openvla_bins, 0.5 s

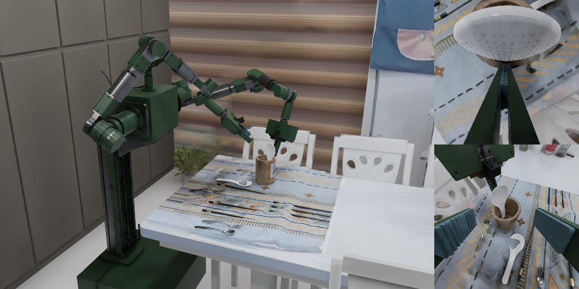R 142 -36 1934, 75 63 23, 0 34 -94, 80. L 271 43 1992, -27 96 11, -61 -26 75, 0. Camera 851, 0 -94 -34

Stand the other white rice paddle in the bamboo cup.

131 172 139 144 142 178 236 128 128 128 128 128 128 0
